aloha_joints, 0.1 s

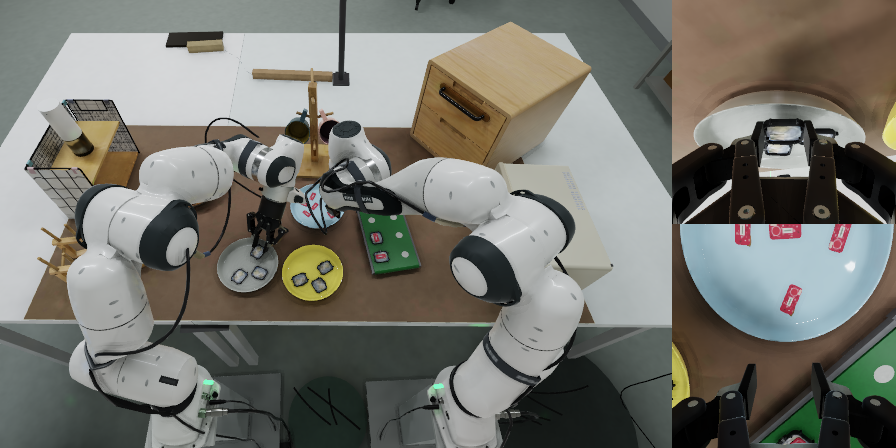R joints 28 13 4 -113 -4 127 -16, 499 -49 85, 0 1 -100, 80 -61 -1, 46. L joints -15 23 -16 -109 6 91 -2, 394 202 37, -55 32 -77, -49 -87 -1, 37. Camera -156 -12 1037, 53 -2 -85, -1 -100 2
[-0.270, 0.404, -0.271, -1.898, 0.098, 1.593, -0.043, 0.42, 0.496, 0.235, 0.062, -1.975, -0.066, 2.216, -0.272, 0.53]

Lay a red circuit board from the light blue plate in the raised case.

[-0.223, 0.367, -0.242, -1.903, -0.046, 1.563, -0.161, 0.00, 0.515, 0.312, 0.061, -1.884, -0.074, 2.192, -0.232, 0.52]
